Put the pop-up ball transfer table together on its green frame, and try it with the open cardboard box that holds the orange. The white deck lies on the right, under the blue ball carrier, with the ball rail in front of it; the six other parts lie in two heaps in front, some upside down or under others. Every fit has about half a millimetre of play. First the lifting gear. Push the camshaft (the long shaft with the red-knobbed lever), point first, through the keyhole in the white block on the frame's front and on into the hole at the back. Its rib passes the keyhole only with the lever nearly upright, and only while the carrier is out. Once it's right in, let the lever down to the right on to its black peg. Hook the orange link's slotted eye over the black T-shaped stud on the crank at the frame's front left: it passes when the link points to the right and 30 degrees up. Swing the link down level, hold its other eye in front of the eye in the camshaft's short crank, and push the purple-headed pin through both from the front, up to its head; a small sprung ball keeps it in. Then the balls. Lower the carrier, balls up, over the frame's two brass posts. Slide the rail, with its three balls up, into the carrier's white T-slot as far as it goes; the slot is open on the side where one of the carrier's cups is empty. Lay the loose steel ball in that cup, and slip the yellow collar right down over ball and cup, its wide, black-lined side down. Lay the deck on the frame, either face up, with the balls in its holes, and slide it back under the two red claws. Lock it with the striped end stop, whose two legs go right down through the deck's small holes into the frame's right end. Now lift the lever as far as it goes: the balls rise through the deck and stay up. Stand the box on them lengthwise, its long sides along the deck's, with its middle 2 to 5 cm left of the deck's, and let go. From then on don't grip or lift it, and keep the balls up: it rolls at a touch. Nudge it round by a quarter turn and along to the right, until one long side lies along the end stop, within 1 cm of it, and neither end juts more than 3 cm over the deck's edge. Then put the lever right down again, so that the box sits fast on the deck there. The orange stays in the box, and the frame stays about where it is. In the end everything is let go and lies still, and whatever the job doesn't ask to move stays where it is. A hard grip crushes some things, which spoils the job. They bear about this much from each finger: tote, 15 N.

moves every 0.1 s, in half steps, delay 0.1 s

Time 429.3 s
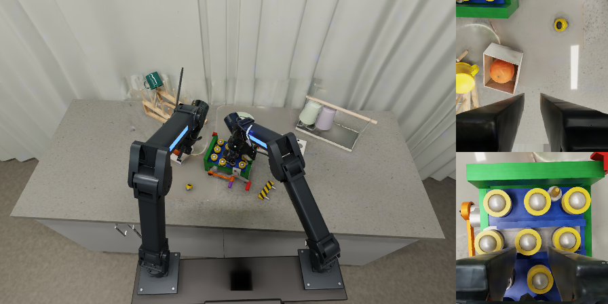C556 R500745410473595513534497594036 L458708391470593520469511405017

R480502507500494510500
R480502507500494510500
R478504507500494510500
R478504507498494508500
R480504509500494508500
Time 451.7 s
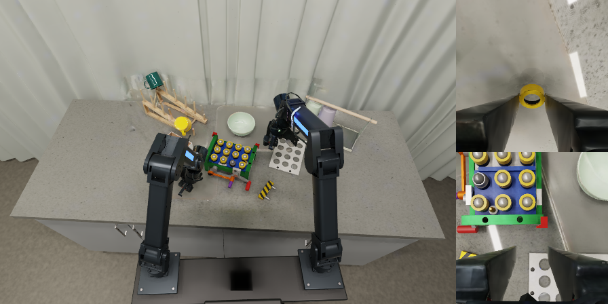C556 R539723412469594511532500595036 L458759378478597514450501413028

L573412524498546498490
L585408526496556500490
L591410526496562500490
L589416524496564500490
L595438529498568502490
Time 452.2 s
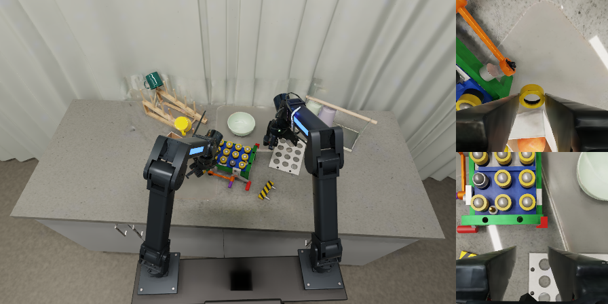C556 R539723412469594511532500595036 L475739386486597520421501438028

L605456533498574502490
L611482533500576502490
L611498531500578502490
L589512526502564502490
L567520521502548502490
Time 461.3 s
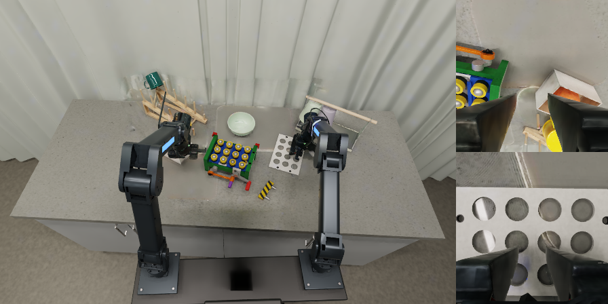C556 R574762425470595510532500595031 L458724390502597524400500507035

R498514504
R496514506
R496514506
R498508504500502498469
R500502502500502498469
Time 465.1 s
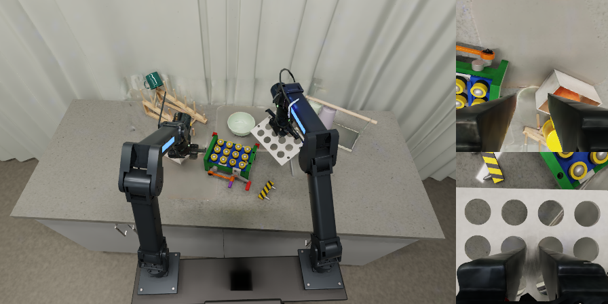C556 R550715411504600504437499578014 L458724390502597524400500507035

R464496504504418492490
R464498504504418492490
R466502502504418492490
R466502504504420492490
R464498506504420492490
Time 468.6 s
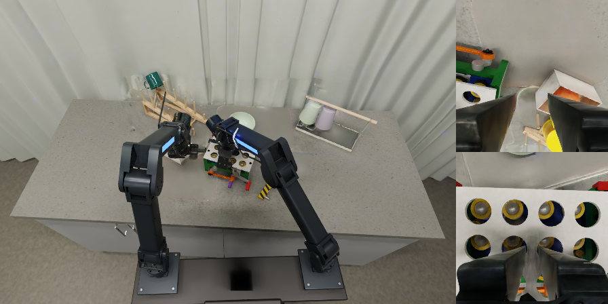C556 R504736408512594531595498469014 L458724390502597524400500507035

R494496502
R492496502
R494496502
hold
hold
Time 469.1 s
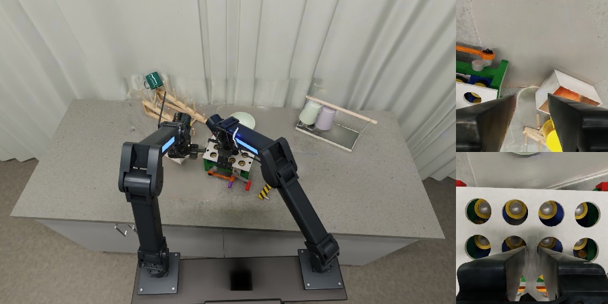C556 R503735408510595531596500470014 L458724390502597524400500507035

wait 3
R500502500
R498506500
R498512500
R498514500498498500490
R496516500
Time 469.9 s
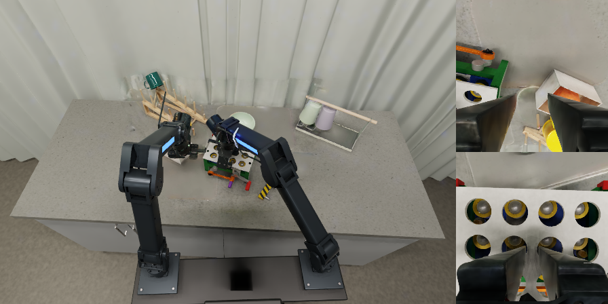C556 R503737408510595530596500471014 L458724390502597524400500507035

R496518500498496500490
R498514502
R498512504
R500508506
R502508508
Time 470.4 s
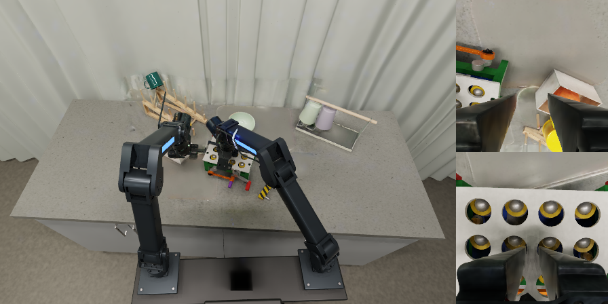C556 R503740408509595529596499472014 L458724390502597524400500507035

R504504510
R506504510
R507506512
R507506516
R505504514
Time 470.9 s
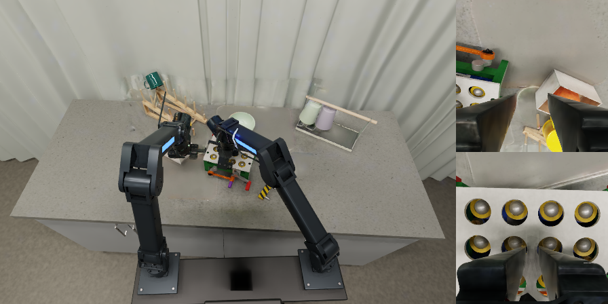C556 R503740409509596528596499473014 L458724390502597524400500507035

R503504514
R503506514
R501506512
R501504512
R501504512
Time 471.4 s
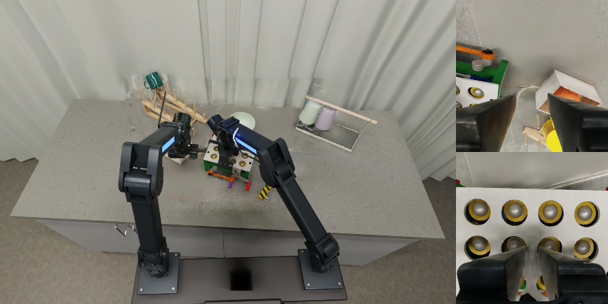C556 R504740409509596527596498473014 L458724390502597524400500507035

R501506512
R501504512
R501504512
R501504512
R501504512
R501504512504504500490
R501504512504506500490
R501504512504508500490
R501504512506508500490
R501502512506508502490
R499502512506508502490
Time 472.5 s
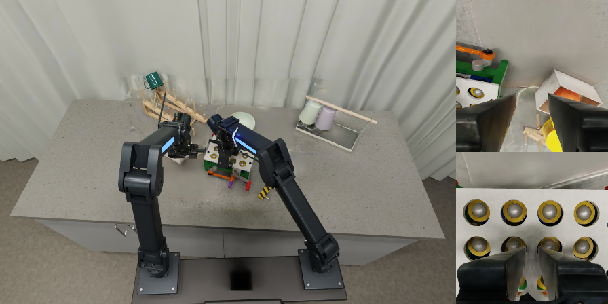C556 R504740410510596527596498471014 L458724390502597524400500507035

R500504508504506500490
R500502506
R500502506
R500502506
R500502506
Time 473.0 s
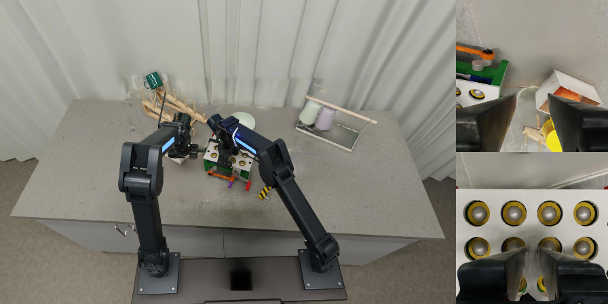C556 R504740410510596528595498469014 L458724390502597524400500507035

R500502506
R500502506
R500502506
R500502506
R500502506502504500514
R500502506502504500507
R500502504502502500505
R498498494
R498498494
R498498496
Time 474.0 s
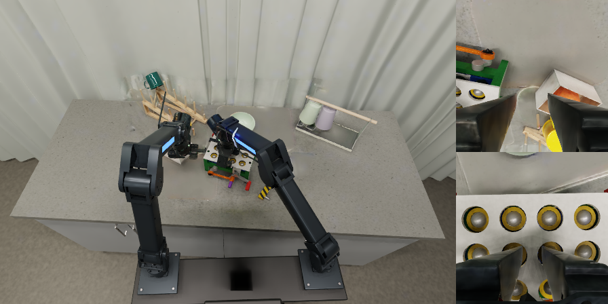C556 R504741412511595529594499467022 L458724390502597524400500507035

R496490492
R497482488
R501464480496498500500
R505452472494498500500
R532460465486504503500
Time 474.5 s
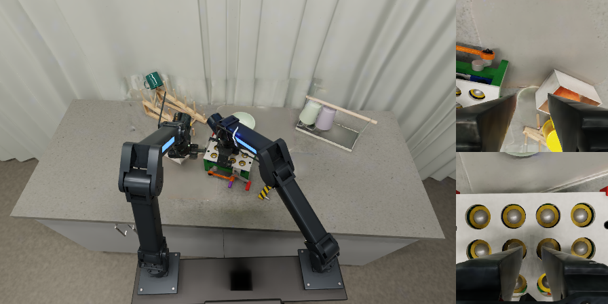C556 R504735410511595529595499468021 L458724390502597524400500507035

R556472461480508505500
R551486472484508503500
R555492477486508503507
R558498469484508507507
R570498467480510509500
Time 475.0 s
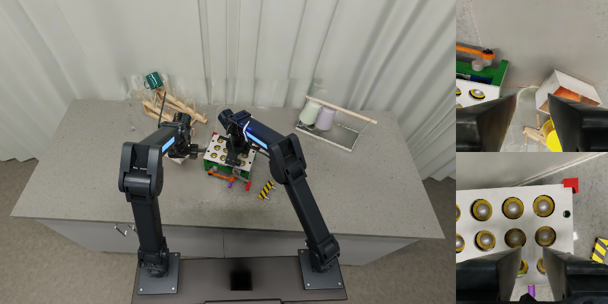C556 R515732404509598518593498463025 L458724390502597524400500507035

R547496484488508505500
R545496480488506507505
R552498468484508509505
R570496467481512511500
R551496480488508505500
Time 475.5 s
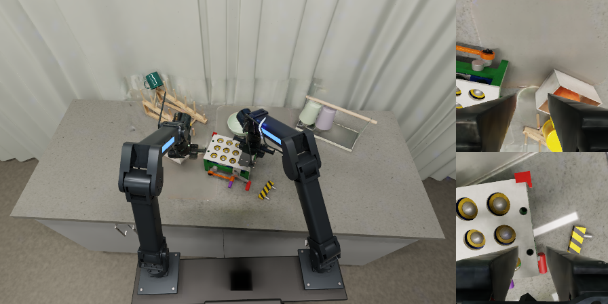C556 R529733399504600506589499455032 L458724390502597524400500507035

R543500476488506507500
R548504466485508511500
R562504467485510513500
R552522466490508510505
R532540458490504508505
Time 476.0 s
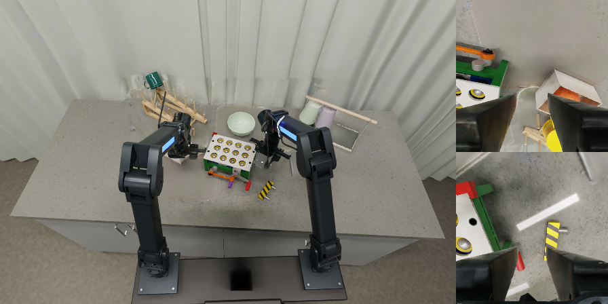C556 R543734393498600496585500447033 L458724390502597524400500507035

R516540463492502508500
R508544468498502506500
R501550470
R497554470
R495538480
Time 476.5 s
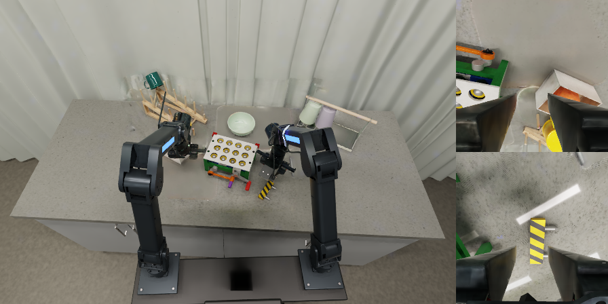C556 R547746385494600493583501445036 L458724390502597524400500507035

R493534482
R495532480
R495530480
R497524484
R497520484
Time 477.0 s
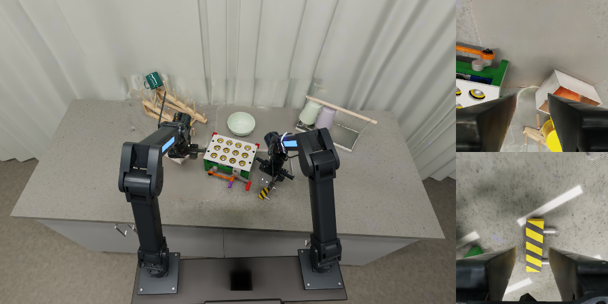C556 R546754382494600494583502445036 L458724390502597524400500507035

R497518484
R497514486
R497514488
R497514486
R495516486
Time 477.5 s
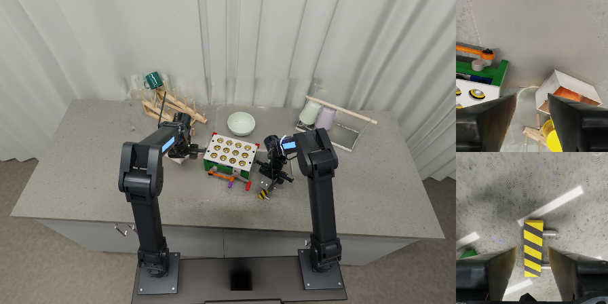C556 R546757381494600495583502445036 L458724390502597524400500507035

R495510488
R496504490
R498500490
R499502488
R498500490
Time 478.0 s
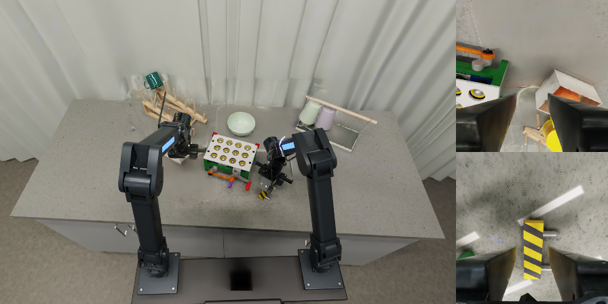C556 R546759380494600494583502445036 L458724390502597524400500507035

R498500494
hold
hold
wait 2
R500508500
R498518500498498500500
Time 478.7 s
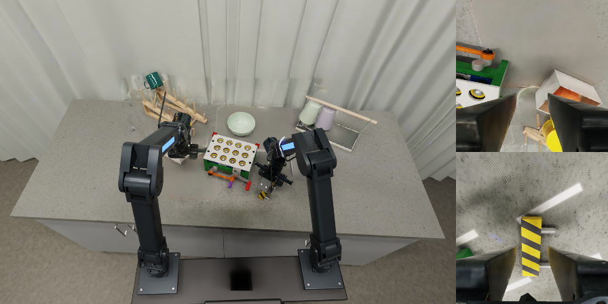C556 R546759379494600493583501445036 L458724390502597524400500507035

R498522500
R498520500
R498516502
R498516502
R498512500
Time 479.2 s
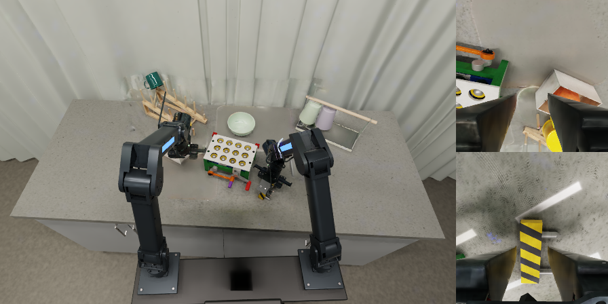C556 R546763379494599492584501445036 L458724390502597524400500507035

R498512500
R498514500
R500510500500500500464
R500504500502500500464
R500502502502500500475
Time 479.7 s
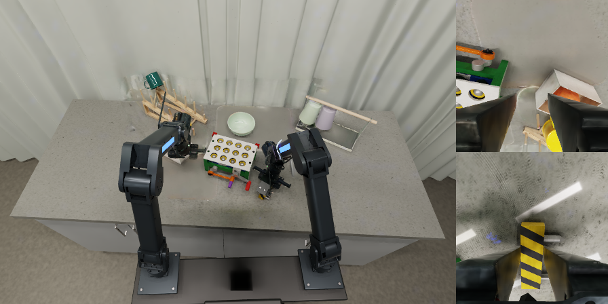C556 R545766379494599492584501445026 L458724390502597524400500507035

R500502502502500500475
R502500502502500500475
hold
hold
hold
hold
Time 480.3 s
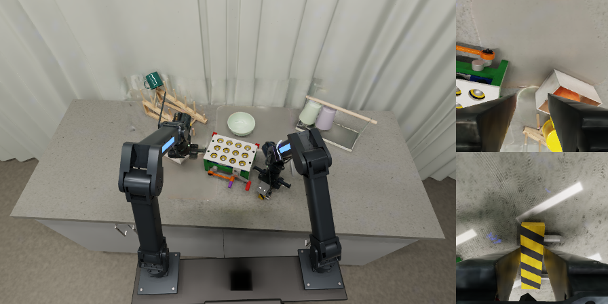C556 R545766379493599492584501445026 L458724390502597524400500507035

R502494502
R502486502
R500466502
R500446502502502502490
R496432508509508516490
R491428512515516529490
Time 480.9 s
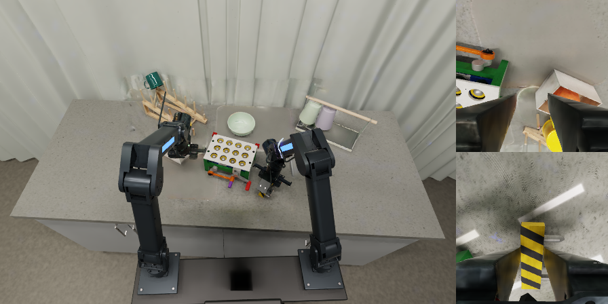C556 R545760379492600495583504445026 L458724390502597524400500507035

R481422525524522547490
R472414537533526558490
R468408542537522566490
R466402546541518568490
R466400548543510570490
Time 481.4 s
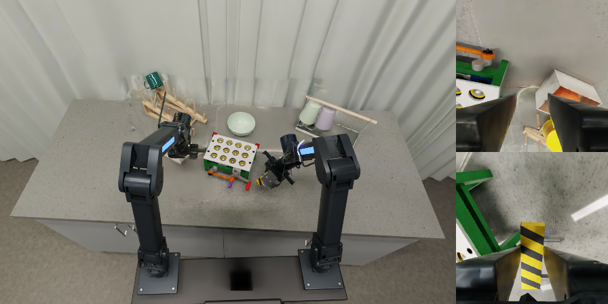C556 R541743385457588519563545437026 L458724390502597524400500507035

R464398550545506570490
R463414552547496568490
R464426550551490567490
R466450550551480563490
R466464548551472559490
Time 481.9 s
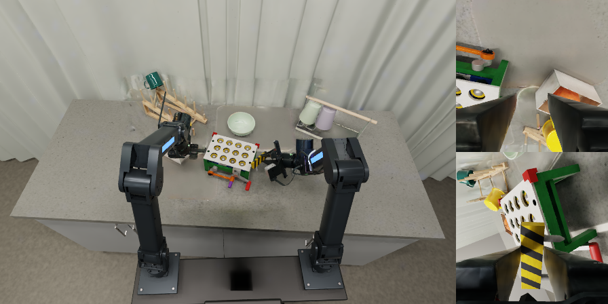C556 R534727395421544543527587460026 L458724390502597524400500507035

R468472548552462549490
R468472542552456541490
R476486531541460526490
R483504517529468515490
R492512510514482509490
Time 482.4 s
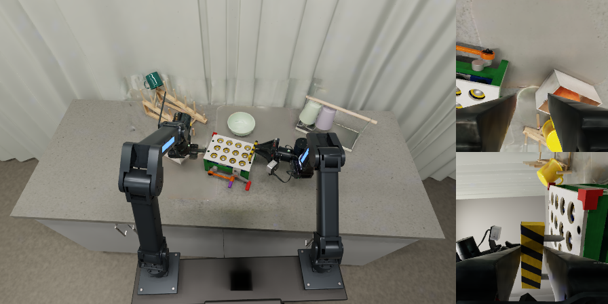C556 R526726406403501523501600500026 L458724390502597524400500507035

R498514504504494504490
R500506502
hold
R500498504
hold
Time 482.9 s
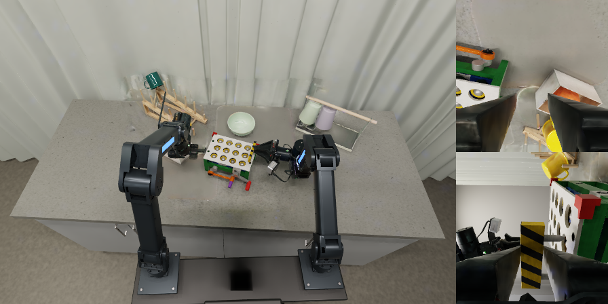C556 R526728406402499520500600502026 L458724390502597524400500507035

hold
R500500502
R500502502
R502506500
R502508498502500498490
R502510498
